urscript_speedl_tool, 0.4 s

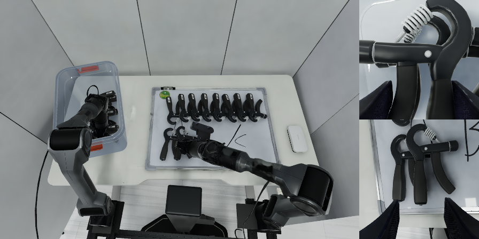R 25 802 310, -30 87 40, 92 37 -13, 47. L -363 902 420, -22 97 -12, -13 9 99, 58. Camera 961, -1 88 47, 100 1 0

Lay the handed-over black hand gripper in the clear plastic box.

speedl(in_tool([0.000, 0.000, 0.000, 0.00, 0.00, 0.00]), a=5) # right
rq_move(135) # right
speedl(in_tool([0.000, 0.000, 0.000, 0.00, 0.00, 0.00]), a=5) # left
rq_move(211) # left
